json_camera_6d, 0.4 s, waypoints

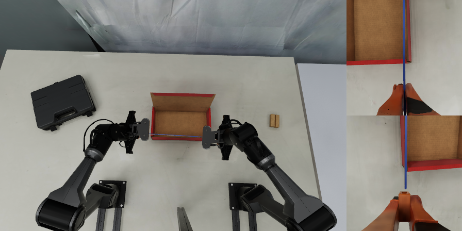R 185 91 797, -7 16 98, 7 -98 16, 10. L -137 75 829, 34 17 92, -4 98 -17, 2. Camera 971, 0 -31 -95
{"right": {"position": [0.185, 0.091, 0.797], "rotation": [-0.995, -0.081, -0.059, 0.070, -0.984, 0.163], "gripper": 0.010}, "left": {"position": [-0.137, 0.075, 0.829], "rotation": [0.940, -0.019, -0.341, -0.042, 0.985, -0.169], "gripper": 0.002}}

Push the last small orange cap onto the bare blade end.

{"right": {"position": [0.179, 0.090, 0.804], "rotation": [-0.995, -0.083, -0.063, 0.072, -0.984, 0.160], "gripper": 0.000}, "left": {"position": [-0.137, 0.075, 0.829], "rotation": [0.940, -0.019, -0.341, -0.042, 0.985, -0.169], "gripper": 0.000}}
